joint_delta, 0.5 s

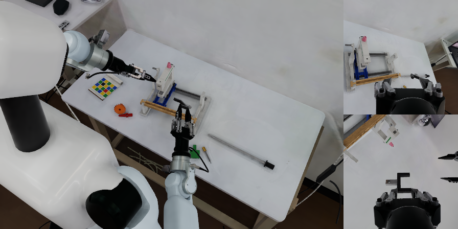R joints -79 50 4 108 -106 -26 19, 448 -121 276, 86 45 24, -48 57 67, 37. L joints 3 -30 30 -128 -142 20 -53, 446 31 350, 46 -56 -69, -17 -82 55, 75. Camera -99 -422 1183, 46 30 -84, 52 -85 -2

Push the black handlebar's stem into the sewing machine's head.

R593509504407418533656463 L500500500500500500500501
